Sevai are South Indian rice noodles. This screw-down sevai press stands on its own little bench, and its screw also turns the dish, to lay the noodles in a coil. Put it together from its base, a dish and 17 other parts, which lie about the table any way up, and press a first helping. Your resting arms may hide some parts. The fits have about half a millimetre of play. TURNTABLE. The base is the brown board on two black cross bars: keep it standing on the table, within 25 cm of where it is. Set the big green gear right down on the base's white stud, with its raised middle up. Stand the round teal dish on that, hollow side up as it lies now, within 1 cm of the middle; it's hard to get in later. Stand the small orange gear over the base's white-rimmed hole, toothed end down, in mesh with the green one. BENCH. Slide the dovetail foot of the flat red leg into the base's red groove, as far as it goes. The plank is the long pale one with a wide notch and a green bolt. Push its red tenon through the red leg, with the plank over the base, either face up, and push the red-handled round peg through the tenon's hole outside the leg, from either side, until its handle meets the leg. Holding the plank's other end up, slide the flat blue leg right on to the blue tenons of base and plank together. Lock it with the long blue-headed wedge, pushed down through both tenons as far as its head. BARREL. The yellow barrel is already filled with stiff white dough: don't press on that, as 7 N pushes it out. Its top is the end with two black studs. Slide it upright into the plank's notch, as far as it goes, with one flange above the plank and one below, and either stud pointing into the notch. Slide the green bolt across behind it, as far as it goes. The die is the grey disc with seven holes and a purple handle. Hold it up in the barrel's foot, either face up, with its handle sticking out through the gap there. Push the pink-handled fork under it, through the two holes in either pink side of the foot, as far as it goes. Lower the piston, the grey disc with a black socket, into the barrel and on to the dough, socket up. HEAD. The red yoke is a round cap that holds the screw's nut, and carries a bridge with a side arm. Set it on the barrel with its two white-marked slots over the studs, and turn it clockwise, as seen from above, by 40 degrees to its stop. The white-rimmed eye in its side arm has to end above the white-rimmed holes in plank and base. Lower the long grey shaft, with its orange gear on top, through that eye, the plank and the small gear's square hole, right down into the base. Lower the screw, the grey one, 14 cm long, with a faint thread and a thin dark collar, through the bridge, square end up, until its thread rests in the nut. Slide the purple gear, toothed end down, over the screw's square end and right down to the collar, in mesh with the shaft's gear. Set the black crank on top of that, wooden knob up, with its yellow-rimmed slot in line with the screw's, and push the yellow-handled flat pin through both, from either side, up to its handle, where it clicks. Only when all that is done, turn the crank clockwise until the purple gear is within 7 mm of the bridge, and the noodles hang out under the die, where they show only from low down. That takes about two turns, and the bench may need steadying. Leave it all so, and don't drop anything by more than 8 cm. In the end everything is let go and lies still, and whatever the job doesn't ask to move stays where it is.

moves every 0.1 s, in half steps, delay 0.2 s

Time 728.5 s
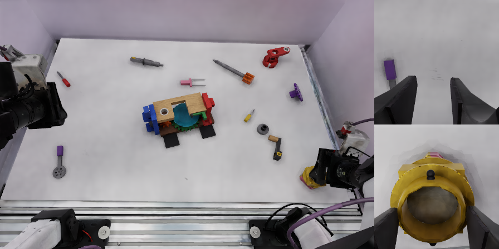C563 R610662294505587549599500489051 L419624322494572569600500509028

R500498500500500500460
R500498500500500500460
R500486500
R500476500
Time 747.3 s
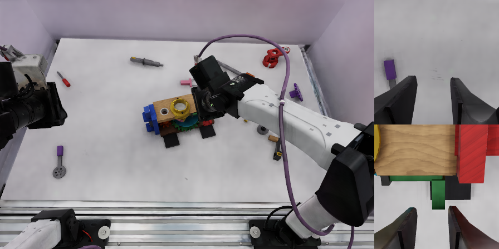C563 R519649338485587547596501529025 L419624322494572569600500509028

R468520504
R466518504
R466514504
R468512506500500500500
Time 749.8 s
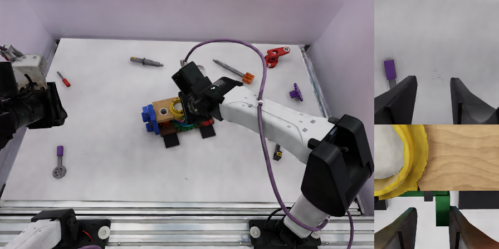C563 R510653337486587547596500529025 L419624322494572569600500509028

hold
R509500502
R518500506
R518500506
R517500504
R517488492
R522476480
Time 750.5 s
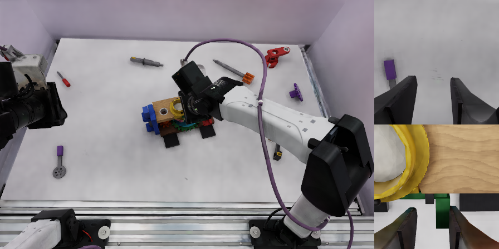C563 R510652337485586548596501529025 L419624322494572569600500509028

R523460470
R530446464
R530448464
R527458469
R522474474497500495500
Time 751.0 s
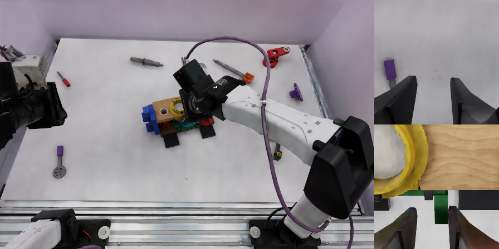C563 R510650337484586549596501529025 L419624322494572569600500509028

R523488478494500493500
R523490478494500493500
R522488482495500495500
R518488487
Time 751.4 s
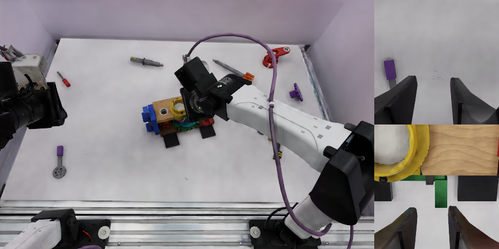C563 R511647335484586549596501529025 L419624322494572569600500509028

R511492493
R506500499
R502504501
R501504504
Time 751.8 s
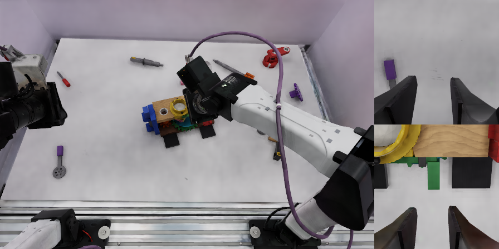C563 R513645333485587548596500529025 L419624322494572569600500509028

R499504504
R499504502
R499504502
R497504503
R499504502
R497504503
R498504500
R515498501502502501500 L492514492494498501500
R531494499502506501500 L485528483490496502500
R559486496505510503500 L474552469480494503500
R584478490507512504500 L467574457471492501500
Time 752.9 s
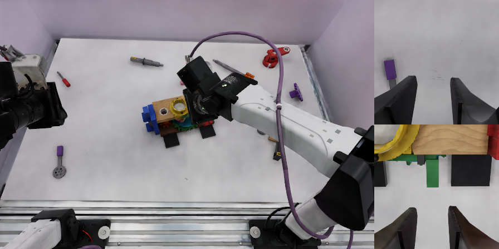C563 R513645333485587547596500529025 L419624322494572569600500509028

R577476487507510504500 L469568458471494501500
R578472489510510506500 L468572454469496501500
R576476490509508504500 L470576452467498500500
R584486483507510502500 L469582448467498498500
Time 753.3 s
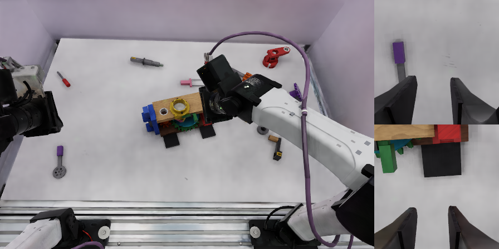C563 R524641333487585551598502522025 L414632318489578561599501516028

R591484484507510502500 L470586444464500495500
R591482484509510502500 L472586443465500492500
R586484483509510502500 L474582445467502490500
R588486482508510500500 L478580446468502487500
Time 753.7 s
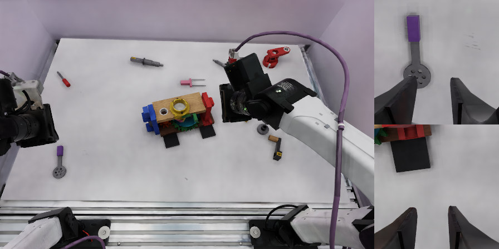C563 R537636332489582556599504515025 L407643312486586548598504521028

R586488483508510498500 L481578449472504486500
R586490483508508498500 L482576453474504486500
R586492481505508497500 L491568473483506490500
R587494478505508497500 L499558494492508492500
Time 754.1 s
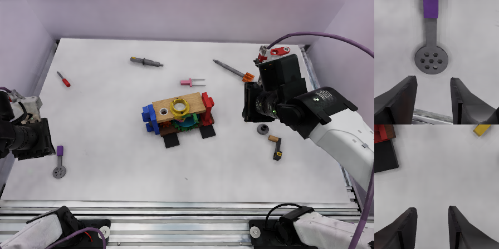C563 R551631331492578562600505507025 L402654304489593534597503525028

R583494477505506497500 L504550509499510496500
R578498475503506495500 L505532511501508496500
R568502477501504496500 L506520509501506498500
R556506478499502494500 L508508506501506498500
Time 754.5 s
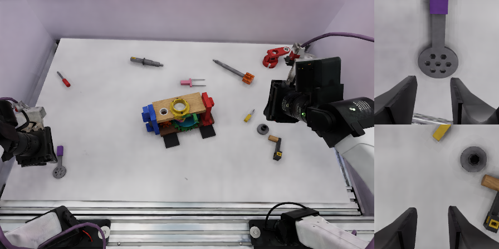C563 R565626330497574568600504499025 L400663301492596528597501524028

R544512479497500495500 L511506501501506498500
R530518480495498495500 L512508497499506496500
R524518482495498497500 L511508495499504496500
R520520483 L511506493499504496500
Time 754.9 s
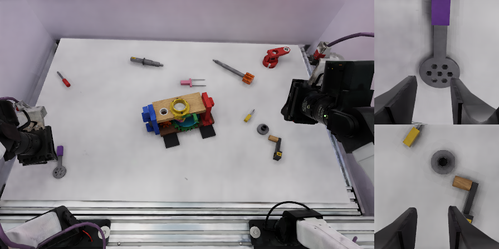C563 R575623328502571571600502495025 L399664303491595529597502524028

R521520485496500499500 L507504496
R517518485 L506500499
R515518486496500499500
R515516486
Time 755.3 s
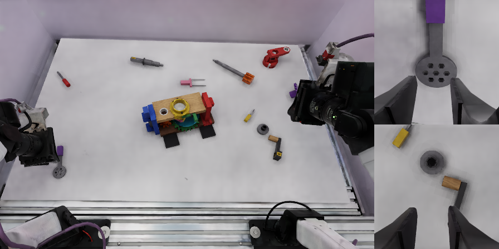C563 R579622328504570571600502493025 L400665302493596529597500523028

R515516486496500499500
R509518487
R503518489
R497520488
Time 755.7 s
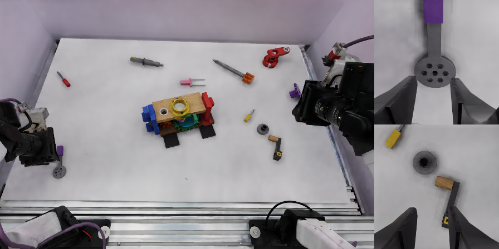C563 R581621327505569572600501492025 L400665302493596529597500523028

R497520488
R498520490
R498520490
R498520490
R498514492
